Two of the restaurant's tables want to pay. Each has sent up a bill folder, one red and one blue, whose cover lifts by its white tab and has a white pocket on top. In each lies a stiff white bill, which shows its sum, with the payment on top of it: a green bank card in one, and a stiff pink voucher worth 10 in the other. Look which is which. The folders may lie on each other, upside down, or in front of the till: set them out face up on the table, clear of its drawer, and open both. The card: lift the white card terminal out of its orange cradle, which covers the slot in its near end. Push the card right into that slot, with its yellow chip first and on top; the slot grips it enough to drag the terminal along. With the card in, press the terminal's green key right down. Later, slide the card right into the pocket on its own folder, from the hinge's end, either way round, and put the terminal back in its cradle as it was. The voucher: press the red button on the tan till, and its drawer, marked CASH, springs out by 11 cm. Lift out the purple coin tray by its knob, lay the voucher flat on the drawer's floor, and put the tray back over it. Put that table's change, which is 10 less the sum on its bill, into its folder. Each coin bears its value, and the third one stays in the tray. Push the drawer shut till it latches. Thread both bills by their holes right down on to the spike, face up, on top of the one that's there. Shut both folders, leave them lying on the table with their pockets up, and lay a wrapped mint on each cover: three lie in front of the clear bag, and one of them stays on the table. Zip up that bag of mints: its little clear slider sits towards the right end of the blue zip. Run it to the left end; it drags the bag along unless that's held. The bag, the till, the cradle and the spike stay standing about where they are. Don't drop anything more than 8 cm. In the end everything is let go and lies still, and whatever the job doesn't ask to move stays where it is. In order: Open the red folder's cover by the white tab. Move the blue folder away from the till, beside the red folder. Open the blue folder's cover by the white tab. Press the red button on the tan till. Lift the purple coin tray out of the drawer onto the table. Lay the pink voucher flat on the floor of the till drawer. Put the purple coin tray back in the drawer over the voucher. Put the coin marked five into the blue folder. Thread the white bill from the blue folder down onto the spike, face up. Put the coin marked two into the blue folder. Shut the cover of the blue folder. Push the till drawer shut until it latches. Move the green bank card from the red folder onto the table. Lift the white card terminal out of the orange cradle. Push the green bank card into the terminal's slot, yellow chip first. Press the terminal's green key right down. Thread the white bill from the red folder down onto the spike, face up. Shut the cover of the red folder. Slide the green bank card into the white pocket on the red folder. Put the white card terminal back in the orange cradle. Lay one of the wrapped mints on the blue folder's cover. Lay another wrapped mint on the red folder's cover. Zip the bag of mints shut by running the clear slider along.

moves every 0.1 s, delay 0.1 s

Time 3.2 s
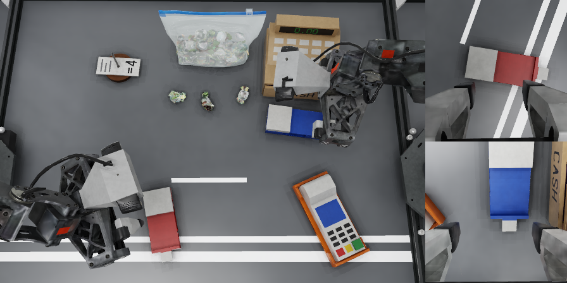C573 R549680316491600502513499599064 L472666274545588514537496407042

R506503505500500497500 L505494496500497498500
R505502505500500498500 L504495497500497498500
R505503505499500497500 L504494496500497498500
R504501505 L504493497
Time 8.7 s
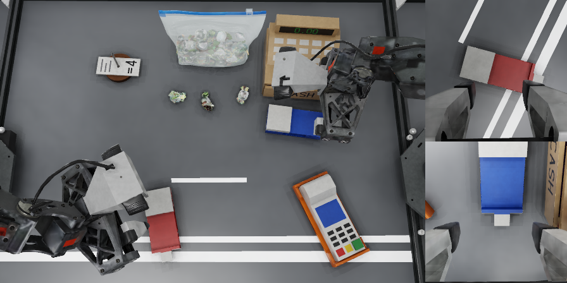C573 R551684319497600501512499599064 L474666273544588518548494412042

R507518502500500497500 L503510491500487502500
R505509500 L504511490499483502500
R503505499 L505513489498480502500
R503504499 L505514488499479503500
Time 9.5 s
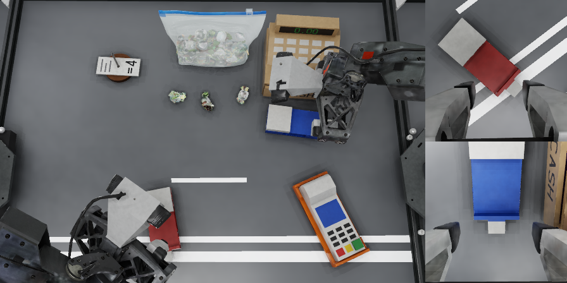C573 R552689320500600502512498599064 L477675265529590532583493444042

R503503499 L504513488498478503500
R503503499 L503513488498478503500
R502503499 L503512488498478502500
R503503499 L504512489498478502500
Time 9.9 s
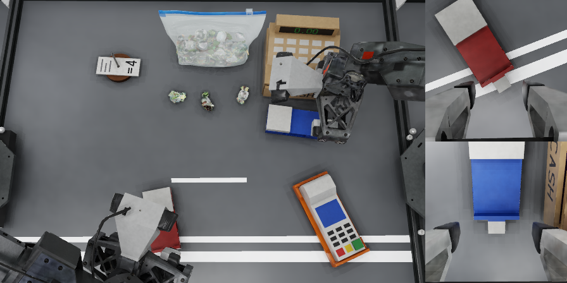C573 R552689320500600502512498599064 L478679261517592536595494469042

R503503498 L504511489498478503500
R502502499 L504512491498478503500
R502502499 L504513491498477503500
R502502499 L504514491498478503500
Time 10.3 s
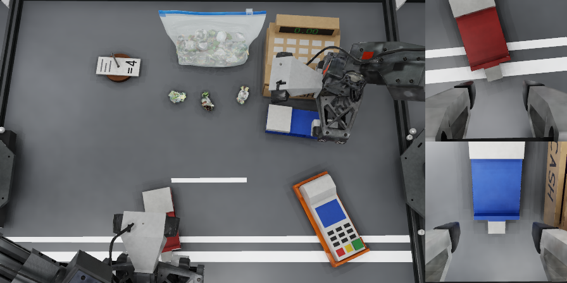C573 R552689320500600502512498599064 L480684257507593536600495493042

R502502499 L502509496498485502500
R503503499 L500508502499491502500
R502502499 L500508504499494501500
R502502499 L499510505500495502500
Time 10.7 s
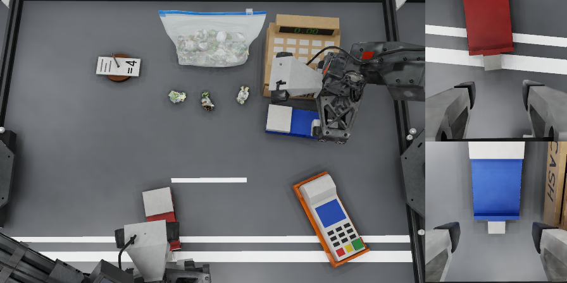C573 R552689320500600502512498599064 L480689254498594535599497512042

R503502499 L499508505500496501500
R502502499 L499508504500496501500
R502502499 L499506504499496501500
R502502499 L499507505499496501500
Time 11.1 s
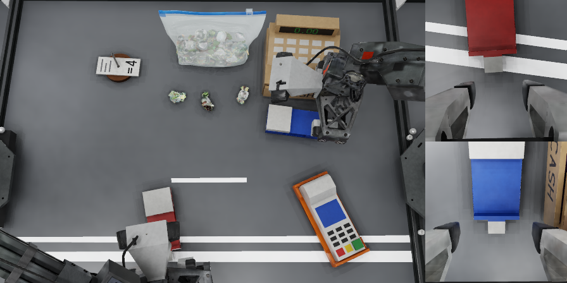C573 R552689320500600502512498599064 L480692254496594535599498516042

R502502499 L499506506500496501500
R502502499 L498504505500497501500
R503502499 L498501505
R502502499 L498499505
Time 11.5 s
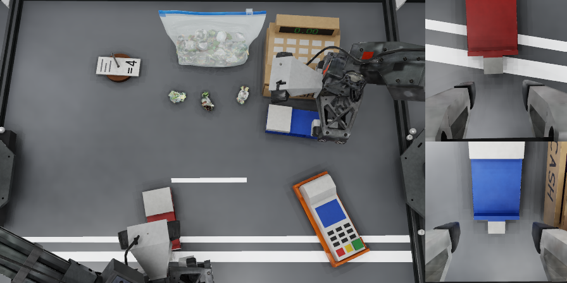C573 R552689320500600502512498599064 L480694254495594534598498518042

R502502499 L498499505
R502502499 L498499505
R502502499 L498499505
R503503499 L498499505
R502502499 L498499505
R502502499 L498499505
R502502499 L498499505
R502502499 L498499505
R502502499 L498499505
R502502499 L498499505
R502502499 L498499505
R502502498 L499499504
R502502499 L498499502
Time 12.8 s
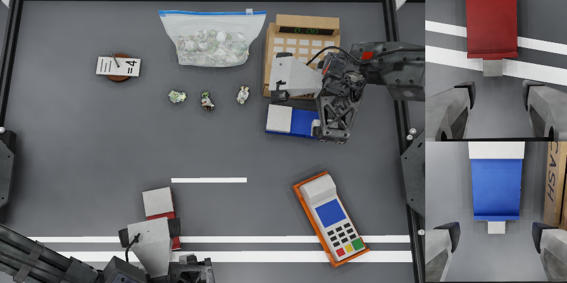C573 R552689320500600502512498599064 L480694254495594534598499519042

R502502499 L498499501
R502502499 L498499500
L499498500
R501513498 L496510503501499501500
R500525498499501499500 L493523507
R500528498 L494528508
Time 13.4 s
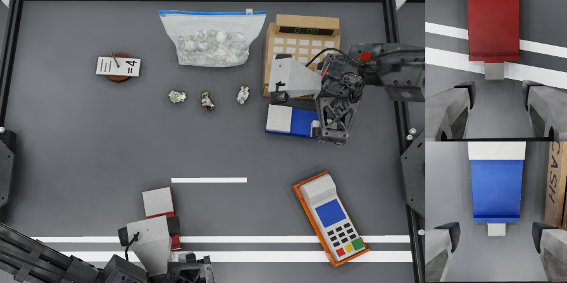C573 R552692320500600501512499599064 L479696255494594534598499520042

R500525498 L495525508
R501521498 L497515506
R502520498 L498508503
R502519498 L500503499
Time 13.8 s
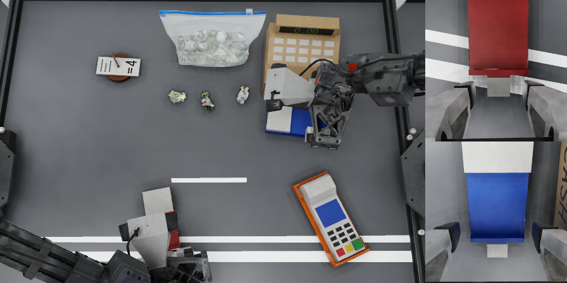C573 R552700320501600501512499599064 L478702257493594534598499521042

R503519498 L501502497
R502513498 L501501496500501500460
R503507498 L501499496500501500460
R503503498 L501498496500501499472
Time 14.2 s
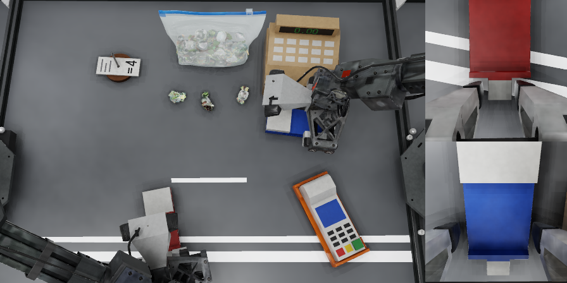C573 R551705319501600501512499599064 L478703258492593535598500521028

R503501498 L502499496500501499481
R502501498 L502499496500501499480
R503501498 L502498496499501499480
R501500499 L502498496
R498499500500501501500 L503498497
R498499501500501501460 L502498496
R498499500500501501460 L501499497
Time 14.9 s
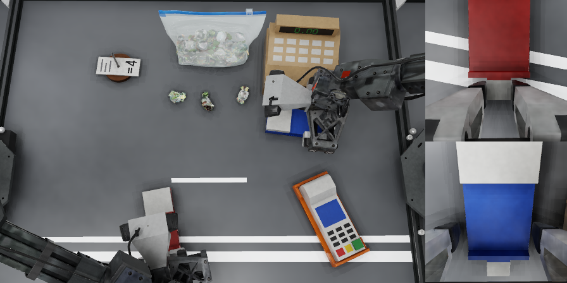C573 R552705319501600501512499599059 L478703258492593535598500521020

R500500500500501500460 L502499495
R499499500500501500460 L502498496
R499499500500501500460 L501499496
L502499496
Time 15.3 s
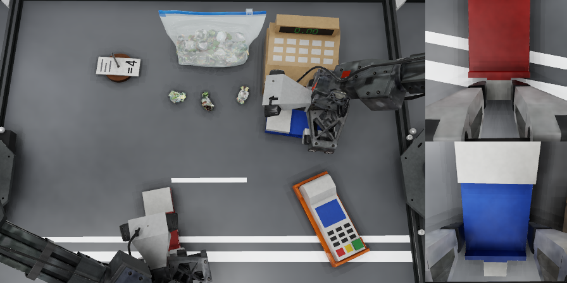C573 R551705319500600501512499599055 L478703258492593535598500521020

L502499496
L502498496
L502499496
L502486498492500497490
L502475500484500495490
L502468502479500494490
L501468504478500494490
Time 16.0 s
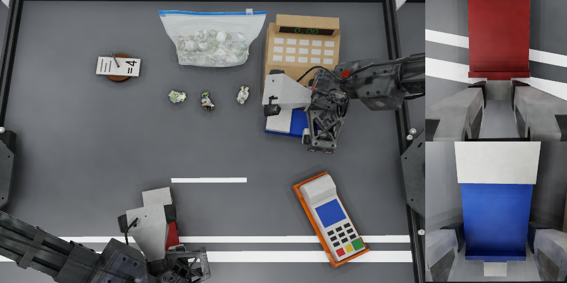C573 R552705319501600501513499599055 L478700258495597525598500521020

R498499501 L500469504478500494490
L499471505478499494490
L500472506478499494490
L499473507478499494490
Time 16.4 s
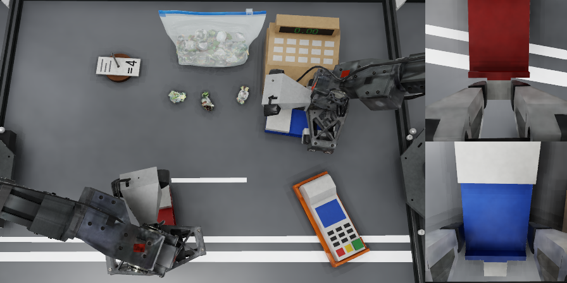C573 R551705320501600501513499599055 L477692260499600499598501521020

L499473508477499493490
L499475509477499494490
L499476511478499494490
L499477512478498494490
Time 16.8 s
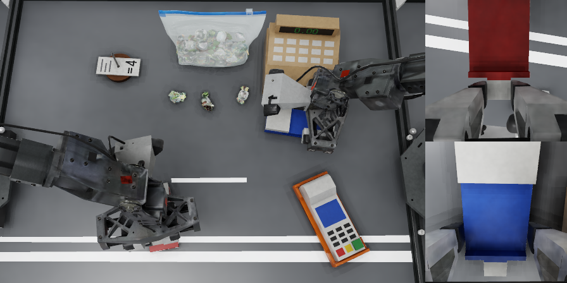C573 R551705320501600501513499599055 L476686264505596473598501520020

L498478513477498494490
L498479514477498495490
L498483515477498496490
L496487515477499497490
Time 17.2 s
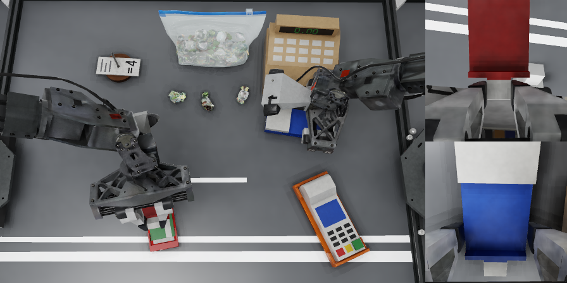C573 R551705320501600501513499599055 L475680269510585449598501520020

L496488516477498496490
L497489517476498496490
L497490518476498497490
L496492517476499497490
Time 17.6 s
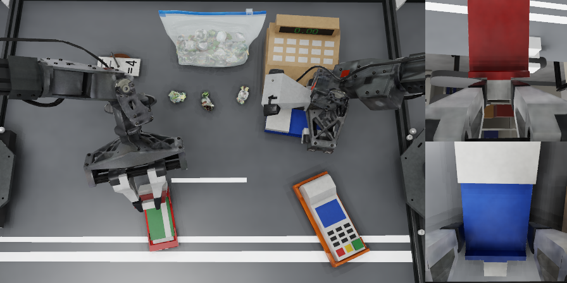C573 R551705320501600501513499599055 L474676276515568429598500521020

L497493519476499496490
L499493519477499495490
L500495512484499497490
L501497510486499498490
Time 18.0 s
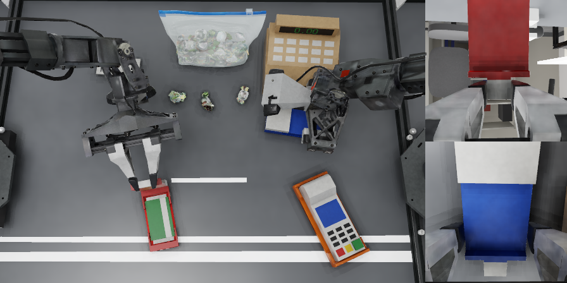C573 R551705320501600501513499599055 L472673283519547414598501521020

L501497510487500497490
L500497512486500497490
L501498509489500498490
L502498507491500498490
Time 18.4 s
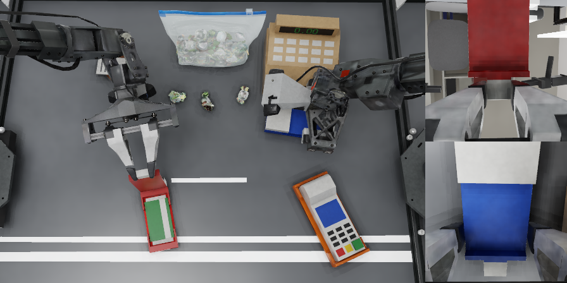C573 R551705320501600501513499599055 L471673286519535409598501521020

L502499506491500498490
L501498506491500497490
L501499506490500497490
L502499507490500497490
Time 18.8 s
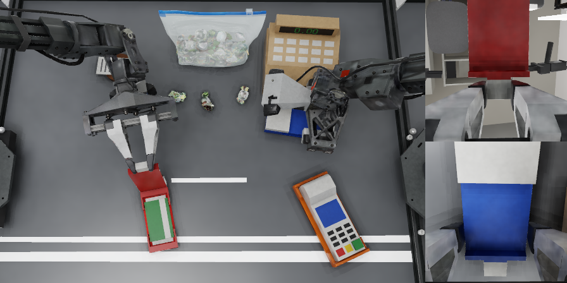C573 R551705320501600501513499599055 L471673289520526406598502521020

L502499505493500498490
L503498502496500499490
L503498499
L503498499
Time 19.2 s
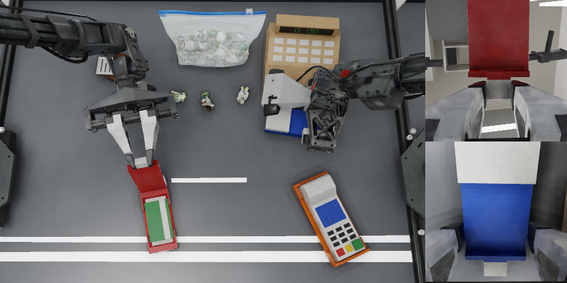C573 R551705320501600501513499599055 L470673291520519404598502521020

L503498498
L503498499
L503498499
L503498499
L502498499
L503498499
L503497499
L503498499
L503498499
L502498499
L503498499
L502498499
L503497499
L503498499
L503498499
R498485499501499501490 L503498499499499499521
R497470498 L502498499499499499521
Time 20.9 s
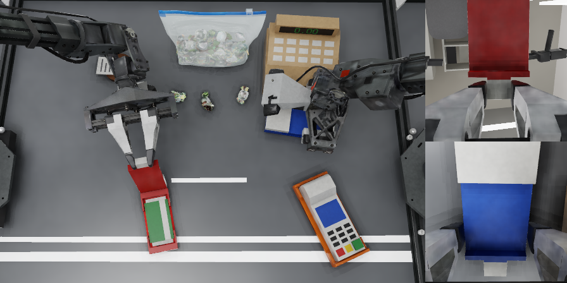C573 R551705320501600501513499599055 L471673291520518404598502521021

R495468500501499502490 L502498500499500499517
R490470491500504502490
R486471483500510501490
R486477483500508501490
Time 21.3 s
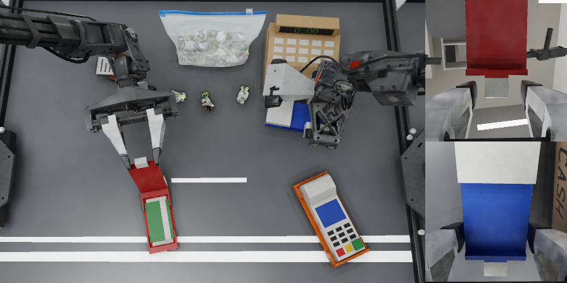C573 R550695318500600501518499598055 L471673291520517404598502521039

R482485478500511500490
R479492473499516499490
R483495477500512500490
R482497475500512500490
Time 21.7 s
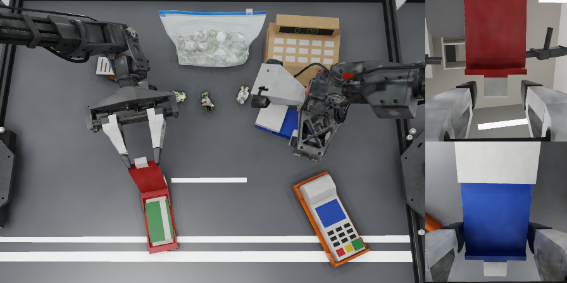C573 R545690312500600501532499595055 L471673291520517404598502521039

R479496474500516500490
R482496480500512500490
R480496475499511500490 L498497512
R477497473499516500490 L495495524
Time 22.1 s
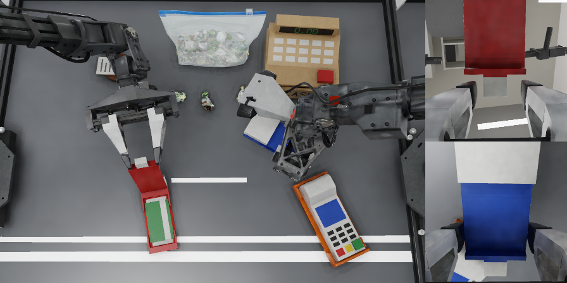C573 R538688302499600501549499587055 L471672291520517404598501521039

R482498478500513500490 L495496523
R483499477500510499490 L488487521
R482499478500513499490 L481478517
R482499478500513500490 L479473516
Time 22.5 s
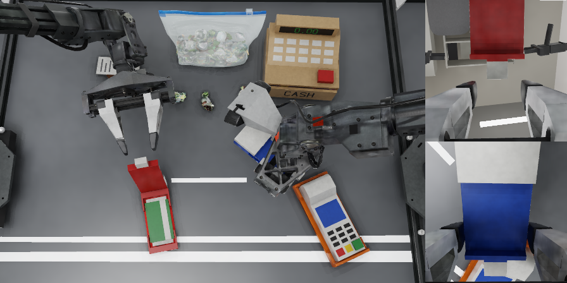C573 R532687295500600501565499576055 L469670297520517403598501520039

R480499475500513500490 L473473516
R479500474500514500490 L468474515
R481500476500513500490 L469478514
R480500475500513500490 L466487515
